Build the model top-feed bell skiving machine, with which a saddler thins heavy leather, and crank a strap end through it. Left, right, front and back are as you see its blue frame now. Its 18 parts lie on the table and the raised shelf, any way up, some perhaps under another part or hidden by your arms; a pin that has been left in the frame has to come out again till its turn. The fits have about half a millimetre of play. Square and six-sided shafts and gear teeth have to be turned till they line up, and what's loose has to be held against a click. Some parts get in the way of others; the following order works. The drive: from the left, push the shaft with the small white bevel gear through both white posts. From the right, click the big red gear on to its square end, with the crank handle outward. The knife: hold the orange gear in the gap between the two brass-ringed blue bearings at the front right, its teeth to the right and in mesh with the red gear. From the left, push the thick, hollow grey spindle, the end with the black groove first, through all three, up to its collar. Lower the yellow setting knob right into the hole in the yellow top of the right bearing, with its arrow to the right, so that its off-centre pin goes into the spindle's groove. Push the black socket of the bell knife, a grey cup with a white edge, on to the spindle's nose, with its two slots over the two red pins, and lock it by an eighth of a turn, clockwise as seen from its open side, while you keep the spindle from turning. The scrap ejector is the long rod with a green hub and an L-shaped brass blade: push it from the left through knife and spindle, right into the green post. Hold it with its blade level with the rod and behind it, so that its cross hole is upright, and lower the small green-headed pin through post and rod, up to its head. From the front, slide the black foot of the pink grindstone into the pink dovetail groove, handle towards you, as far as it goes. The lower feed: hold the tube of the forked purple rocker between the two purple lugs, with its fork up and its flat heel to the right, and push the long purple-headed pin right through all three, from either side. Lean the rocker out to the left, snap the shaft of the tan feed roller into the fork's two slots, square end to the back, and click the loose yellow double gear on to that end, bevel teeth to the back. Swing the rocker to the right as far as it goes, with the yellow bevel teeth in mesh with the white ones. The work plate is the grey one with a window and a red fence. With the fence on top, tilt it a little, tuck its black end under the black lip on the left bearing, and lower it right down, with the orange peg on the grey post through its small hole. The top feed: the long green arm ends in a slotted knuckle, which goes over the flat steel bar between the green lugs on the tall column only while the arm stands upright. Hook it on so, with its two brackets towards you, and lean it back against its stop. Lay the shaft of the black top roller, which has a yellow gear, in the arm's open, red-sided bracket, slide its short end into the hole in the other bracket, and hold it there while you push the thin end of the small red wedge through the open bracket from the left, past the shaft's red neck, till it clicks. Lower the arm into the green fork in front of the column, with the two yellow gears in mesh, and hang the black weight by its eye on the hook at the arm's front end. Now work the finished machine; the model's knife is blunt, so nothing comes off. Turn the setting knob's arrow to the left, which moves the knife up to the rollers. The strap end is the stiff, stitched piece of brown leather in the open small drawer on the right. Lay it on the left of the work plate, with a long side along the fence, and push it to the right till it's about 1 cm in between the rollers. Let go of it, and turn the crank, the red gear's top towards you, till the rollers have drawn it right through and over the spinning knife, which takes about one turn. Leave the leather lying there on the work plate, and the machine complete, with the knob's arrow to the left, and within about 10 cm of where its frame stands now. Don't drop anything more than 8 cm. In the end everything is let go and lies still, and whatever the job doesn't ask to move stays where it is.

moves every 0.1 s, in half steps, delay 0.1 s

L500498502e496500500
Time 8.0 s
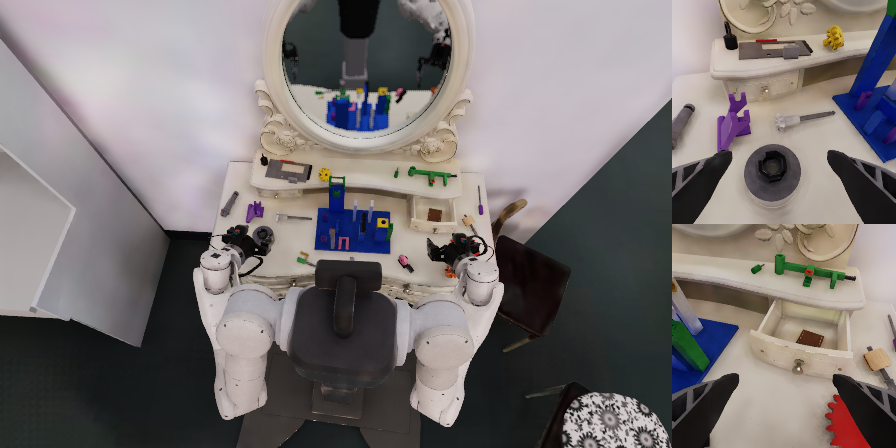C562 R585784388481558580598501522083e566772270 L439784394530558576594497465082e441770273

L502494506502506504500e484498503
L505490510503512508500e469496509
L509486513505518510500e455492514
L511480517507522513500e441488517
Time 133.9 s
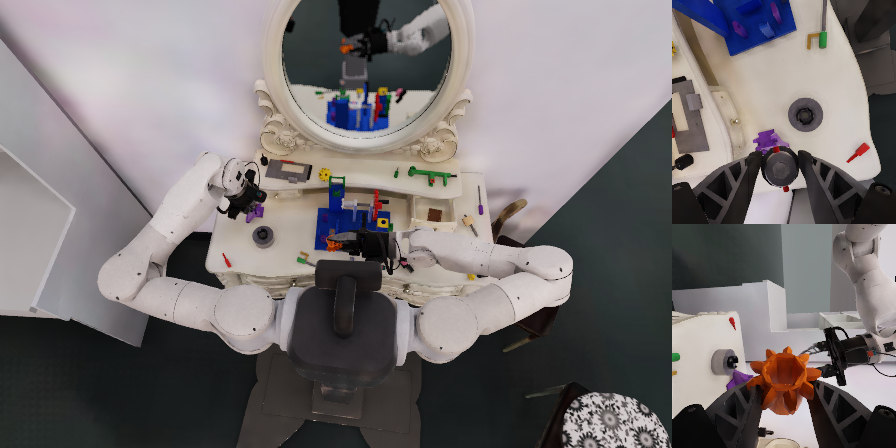C562 R498757373402515508485401501030e620710329 L438756402511598518466521408031e388710325

R520516502515488487490
R522516504513490487490
R526516502513490487490
R528518504513490487490
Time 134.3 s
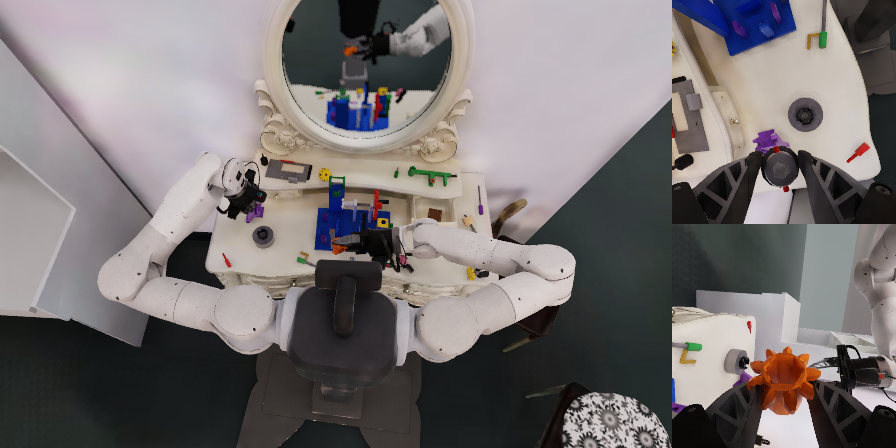C562 R502761372403524501476404489030e620709329 L438756402511598518466521408031e388710325

R524516504511492489490
R524514502511492491490
R524516502511490491490
R526518504511492489490
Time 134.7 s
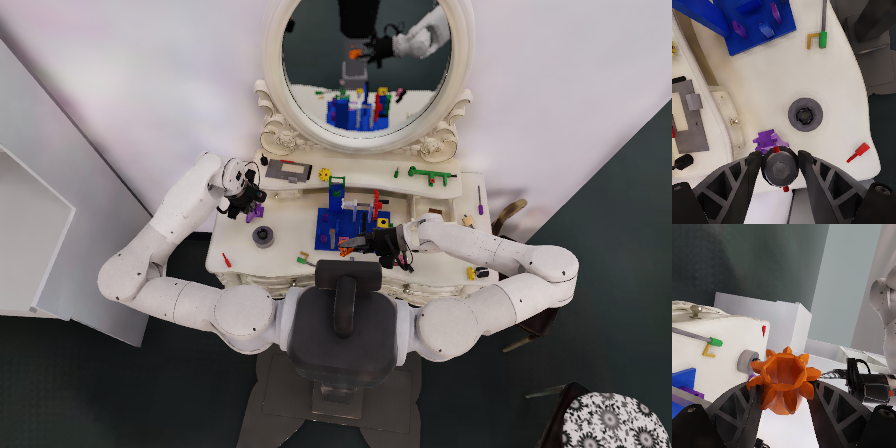C562 R507764372405532496470407479030e621708328 L438756402511598518466521408031e388710325

R526516504511492487490
R518510503507494493490
R518510503507494493490
R522516500509492489490
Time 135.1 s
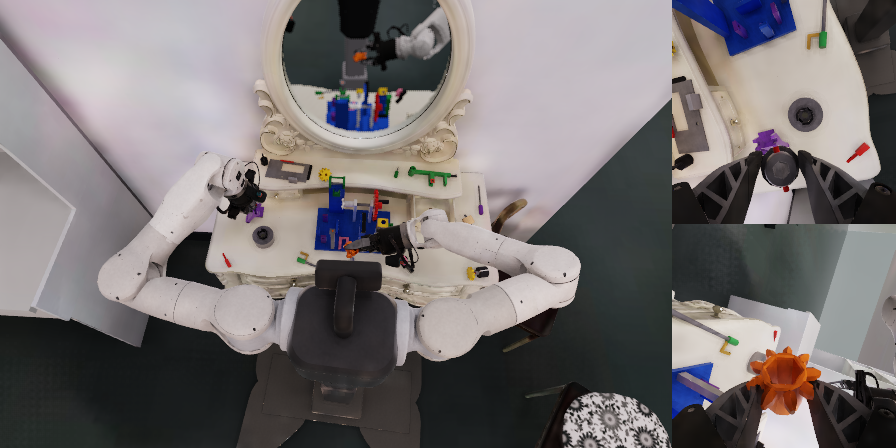C562 R511767372408538492465411472030e621707327 L438756402511598518466521408031e388710325

R526516502511492489490
R526516504511492489490
R518510503507494493490
R516508503507494493490
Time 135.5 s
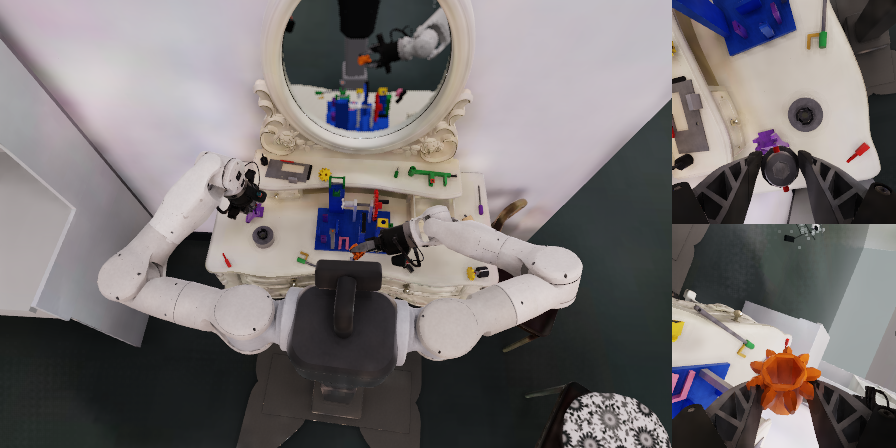C562 R515770372411545490461415464030e621706327 L438756402511598518466521408031e388710325

R522514502509492491490
R526516504509492489490
R528516504509492489490
R518510503507494493490
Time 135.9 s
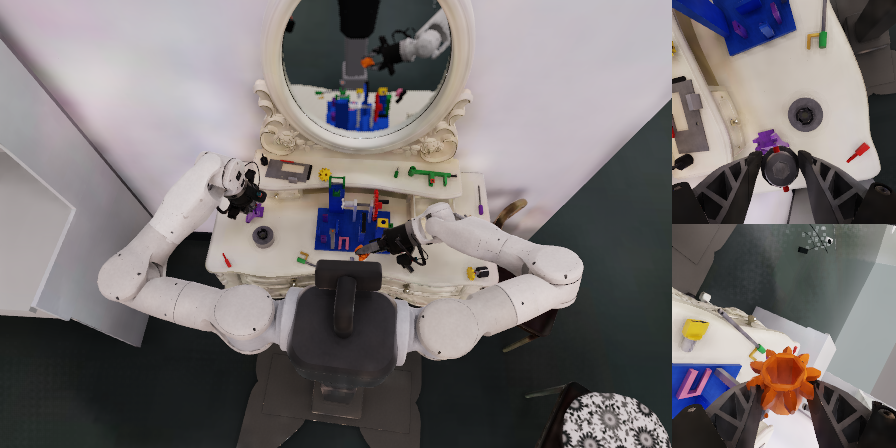C562 R520773372416552487458421455030e621706326 L438756402511598518466521408031e388710325

R518510503507496493490
R524512502509494491490
R528514502509492491490
R528514504509492489490
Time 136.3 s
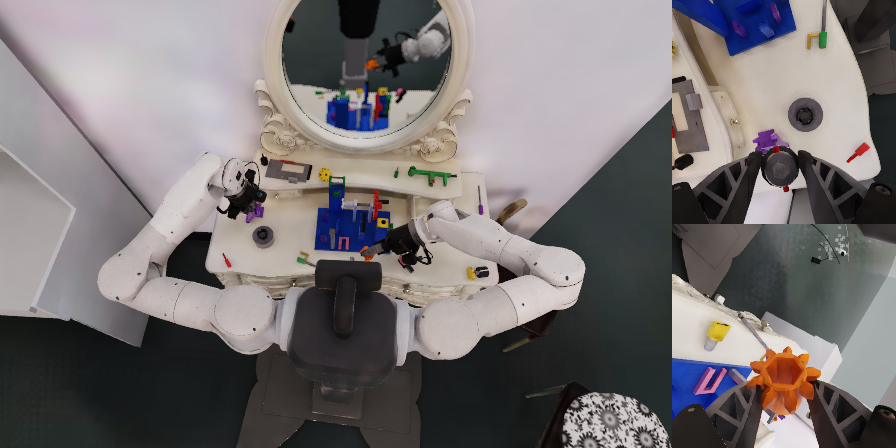C562 R524776372420558486456427448030e622705326 L438756402511598518466521408031e388710325

R526514504507494489490
R524512504507494491490
R526512504507494491490
R528512504507494491490e500486498
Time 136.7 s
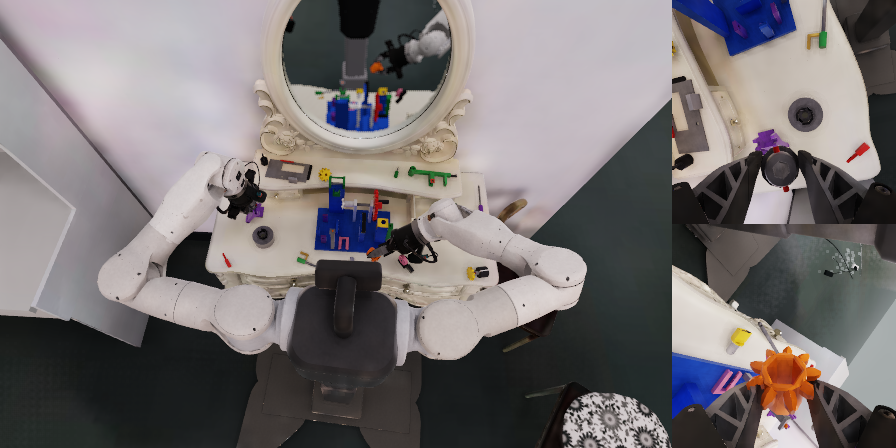C562 R529779373425564485454433442030e622704325 L438756402511598518466521408031e388710325

R528512504507494491490e500484498
R529514506507494491490
R525512506507496491490
R525510506505496492490
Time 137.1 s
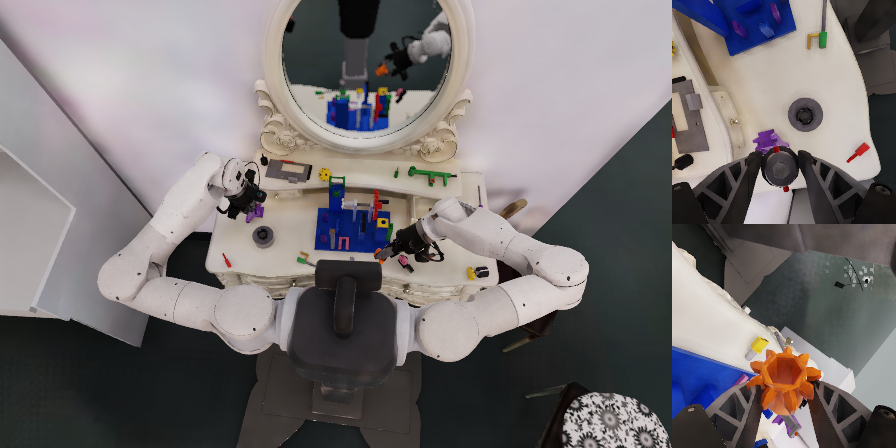C562 R534781373429569485453438437030e622702325 L438756402511598518466521408031e388710325

R528508504505496494490
R529510506505496494490
R529510506503498494490
R529510506503498492490
